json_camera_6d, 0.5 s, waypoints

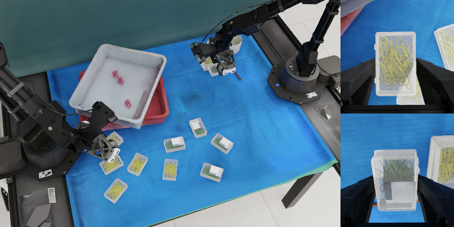R 183 -172 1309, -5 48 87, -35 -83 44, 41. L -193 92 1098, 39 12 92, 73 56 -38, 41. Camera 1039, 1 -57 -82
{"right": {"position": [0.183, -0.172, 1.309], "rotation": [-0.935, 0.283, -0.212, -0.350, -0.828, 0.439], "gripper": 0.041}, "left": {"position": [-0.193, 0.092, 1.098], "rotation": [0.558, -0.820, -0.128, 0.735, 0.560, -0.382], "gripper": 0.041}}

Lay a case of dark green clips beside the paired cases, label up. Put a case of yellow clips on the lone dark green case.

{"right": {"position": [0.186, -0.157, 1.348], "rotation": [-0.942, 0.270, -0.201, -0.333, -0.832, 0.443], "gripper": 0.031}, "left": {"position": [-0.176, 0.052, 1.041], "rotation": [0.563, -0.817, -0.125, 0.726, 0.561, -0.398], "gripper": 0.031}}
